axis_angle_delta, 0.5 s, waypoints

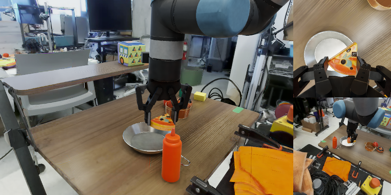R 516 35 66, -1 1 -100, -62 -78 0, 55. Camera 245 400 302, 62 -70 -37, -74 -67 4

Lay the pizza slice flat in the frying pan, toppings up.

position: 0.9 3.1 0.2; rotation: -0.20 -0.90 -0.39 0.7; gripper: 1.5
